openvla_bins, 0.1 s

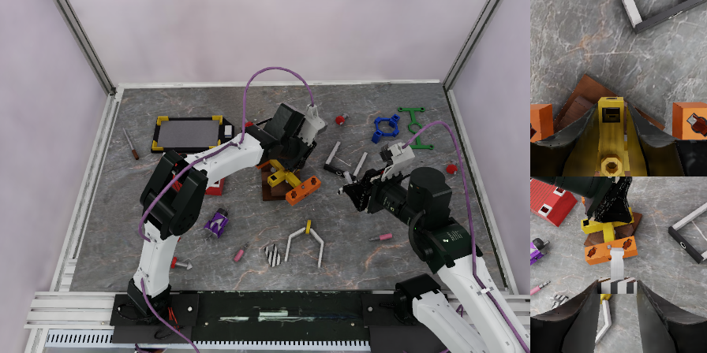R 201 19 838, -53 -50 68, 85 -27 46, 32. L 94 -42 1038, 55 5 83, 61 66 -44, 22. Camera 956, -3 -50 -86

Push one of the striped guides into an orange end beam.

128 128 128 128 128 128 53 123 129 129 126 119 116 26
